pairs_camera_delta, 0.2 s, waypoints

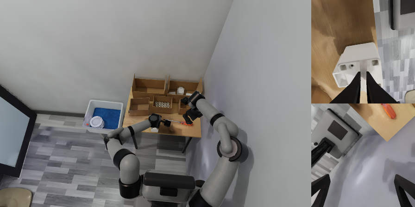R 226 92 1021, -1 55 84, 81 -49 33, 89. L 0 173 1312, -2 53 85, -26 82 -52, 8. Camera 1277, 1 -53 -85

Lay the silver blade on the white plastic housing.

L: position x=+2 y=-3 z=+1 rotation rx=+0.3 ry=+0.3 rz=-0.6 grip=-2
